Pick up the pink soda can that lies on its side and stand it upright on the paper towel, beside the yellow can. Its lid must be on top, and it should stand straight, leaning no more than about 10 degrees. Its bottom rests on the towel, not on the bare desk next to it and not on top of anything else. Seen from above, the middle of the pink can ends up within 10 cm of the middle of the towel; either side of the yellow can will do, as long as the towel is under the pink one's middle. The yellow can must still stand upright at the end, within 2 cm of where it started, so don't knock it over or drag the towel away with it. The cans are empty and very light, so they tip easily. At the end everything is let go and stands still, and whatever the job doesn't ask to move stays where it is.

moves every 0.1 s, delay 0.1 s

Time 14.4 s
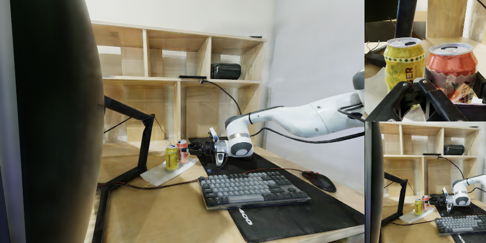C510 R500561406401504511511502599055e622498314

R506498498
R504500497
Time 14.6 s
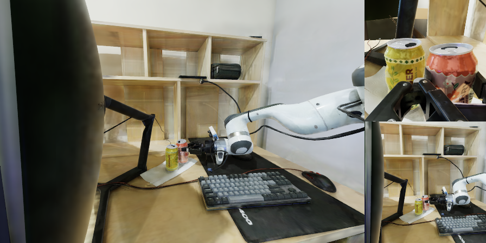C510 R500560406401506510510501599055e622496314

R502500497
R501500497
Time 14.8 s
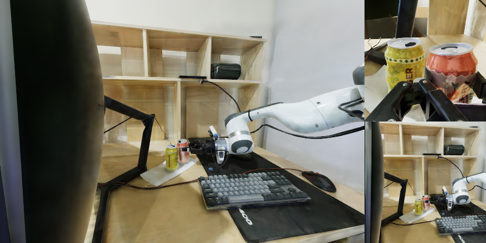C510 R501560406401507510510502599055e622495314

hold
hold
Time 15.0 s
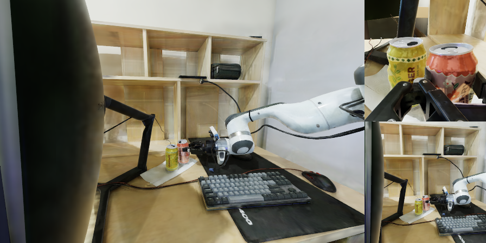C510 R502560405401507510510502599055e623495314

R499499501
R498499502
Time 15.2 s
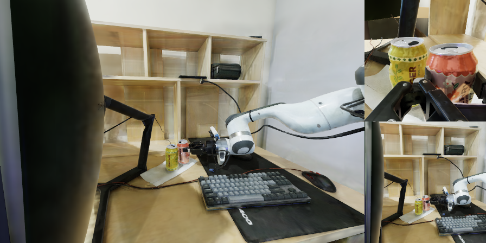C510 R502561405401507510510502599055e623495314

R498499502
R498499502
R498499502
R499499502
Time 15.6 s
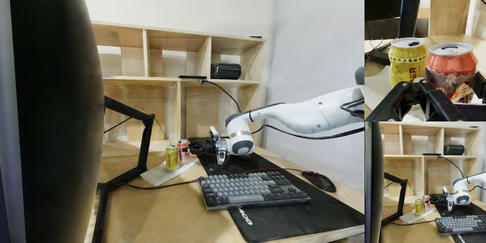C510 R502560405401507510510502599055e623495314

R500500503
R501501503
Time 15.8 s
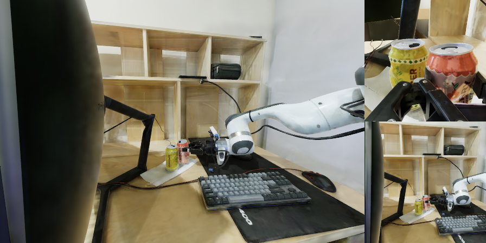C510 R501560404401506510510503599055e623496314

R501501503
R501501503
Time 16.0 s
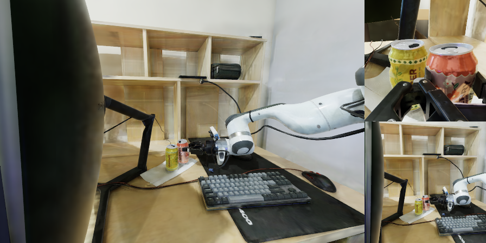C510 R501560405401505510510503599055e623496313

R500501502
R499501502
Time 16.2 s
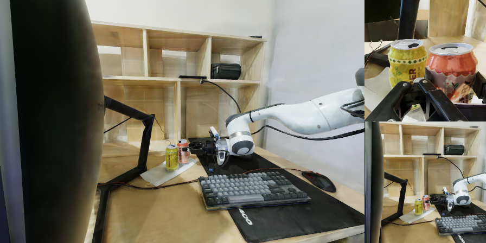C510 R501560405401505510510503599055e623496313

hold
hold
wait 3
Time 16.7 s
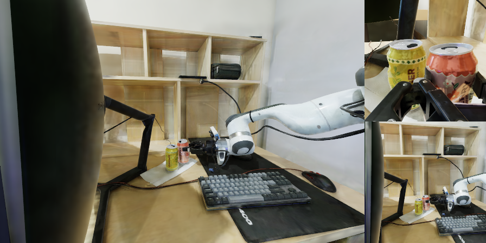C510 R502560405401505510510503599055e623496313

hold
hold
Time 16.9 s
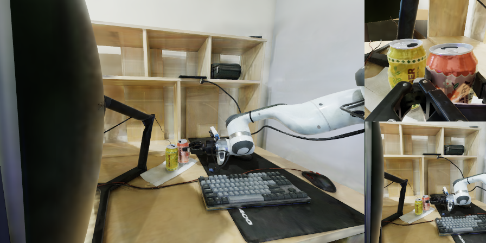C510 R502560405401505510510502599055e623496313

hold
hold
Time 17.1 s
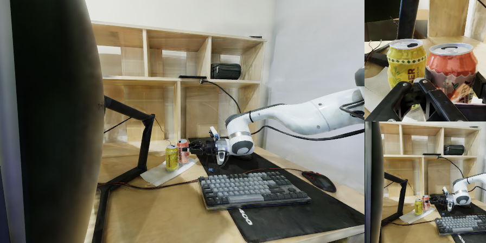C510 R501560405401505510510502599055e623496313

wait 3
R502503500
R504504500
R504504500
R503504500
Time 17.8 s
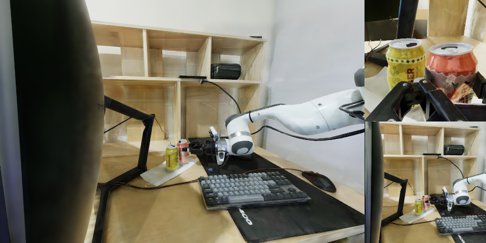C510 R501560405401505510510502599055e623497314

R503503499
R502502498
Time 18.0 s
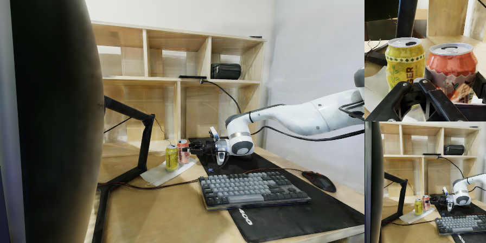C510 R501561406401505510511502599055e623497313

R502501498500499500534
R502501498500499500534
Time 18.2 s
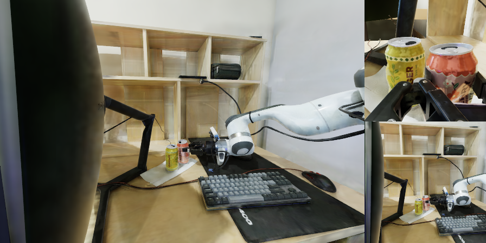C510 R502561406401505511511502599055e623497313

R502501498500499500534
R502500498500499500526e499495501
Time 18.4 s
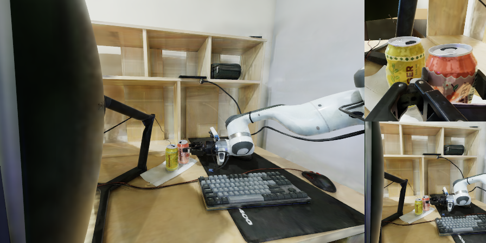C510 R502561406401506511511502599062e623497313

R501500498500499500518e499495501
R501498499500499500509
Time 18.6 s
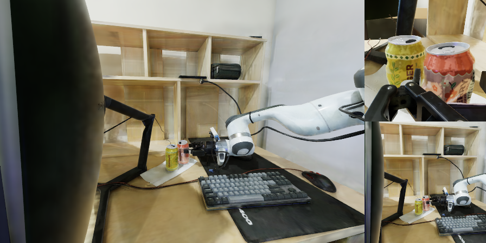C510 R502562406401506510511502599084e623497313

R500497499
R500496500
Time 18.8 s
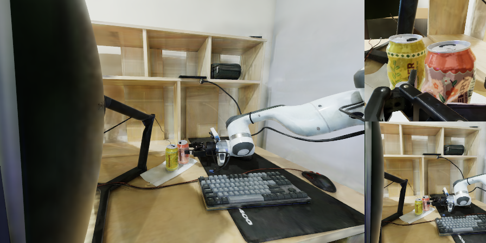C510 R502562405401506510510502599088e623497313

R499497500
hold
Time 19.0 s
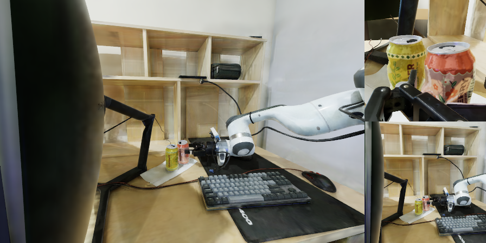C510 R502561405401505510510502599088e623497313

hold
hold
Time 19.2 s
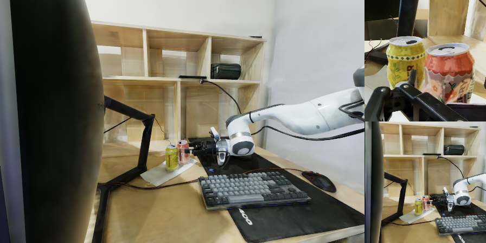C510 R502561405401505510510502599088e622496314

hold
R507478499
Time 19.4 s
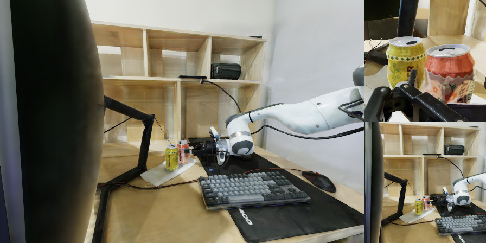C510 R502561405401506510510502600088e622496314

R514455498
R526436496
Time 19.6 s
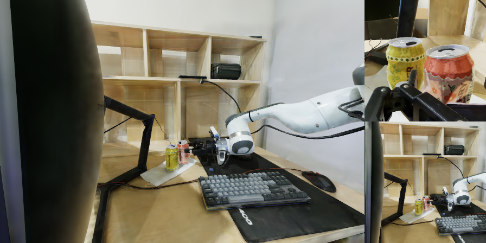C510 R502559406401506510510502599088e623494314

R536425491
R531444488
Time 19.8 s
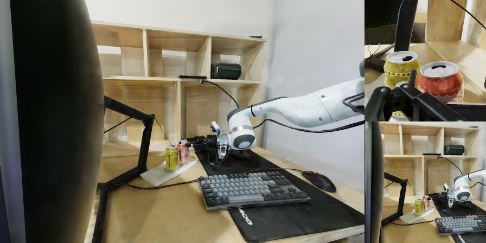C510 R505550408401505511511500599088e625489313

R521468485497499499500
R509489484497499499500
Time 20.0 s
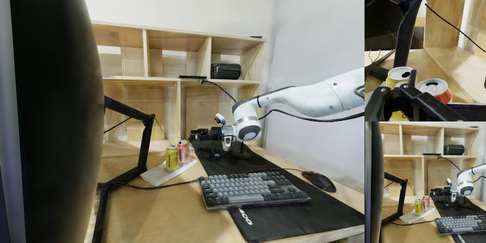C510 R509542408401505511511499599088e629484311

R500498486497499500500
R498500489497500501500
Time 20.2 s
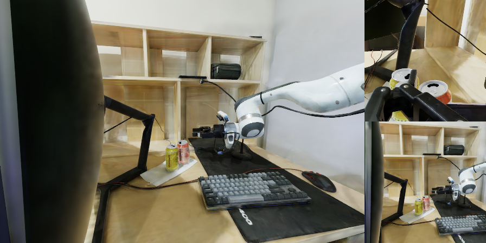C510 R512539407401506510510500599088e631480310

R500499494
R503497500
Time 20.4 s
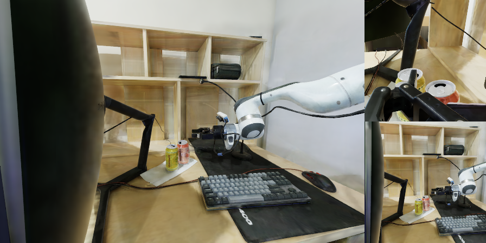C510 R511540404401506509509501600088e631480310

R503496503
R502496504
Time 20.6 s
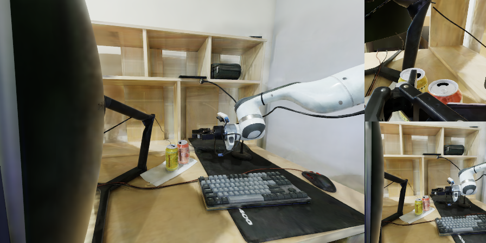C510 R511540403401506509509502600088e632480309

R500498503
R499500502
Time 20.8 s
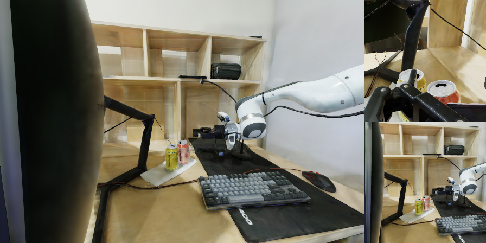C510 R512539404401506510510502599088e633480309

R498501501
R498502501
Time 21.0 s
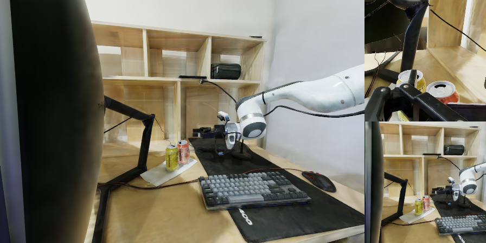C510 R512539404401506510510502599088e633480309

R499502501
R499501501
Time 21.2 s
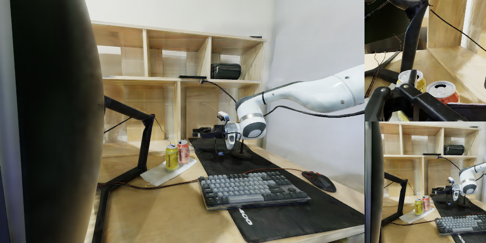C510 R512539404401506510510503599088e633480309

hold
hold
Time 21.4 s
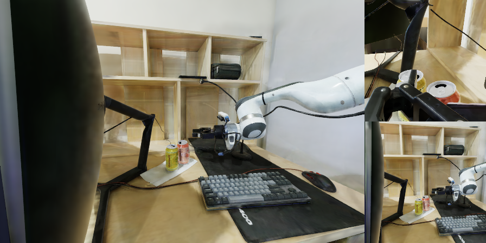C510 R512539404401506510511503599088e633480309

hold
hold
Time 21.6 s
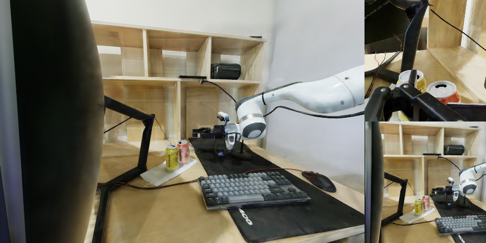C510 R511539404401505510511503599088e633480309

hold
hold
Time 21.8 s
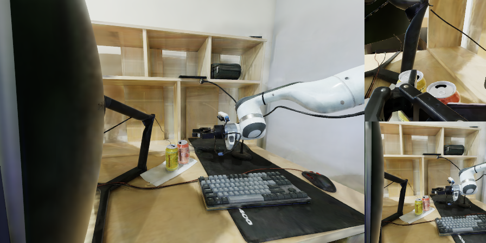C510 R511539404401505510511503599088e633480309

hold
hold
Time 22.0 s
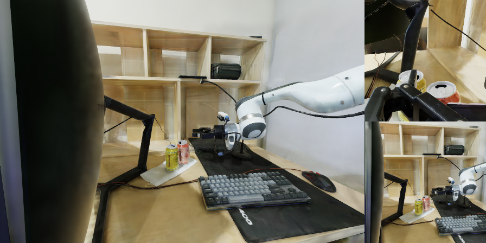C510 R511539404401505510511503599088e633480309

hold
hold
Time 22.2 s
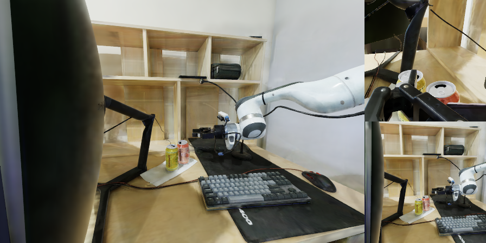C510 R512539404401506510511503599088e633480309

hold
hold
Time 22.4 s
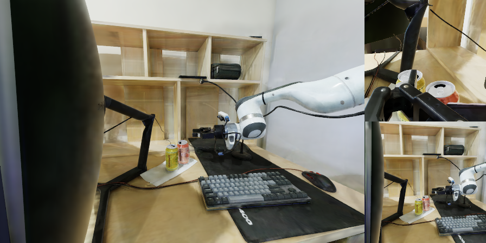C510 R512539404401506510511502599088e633480309

hold
hold
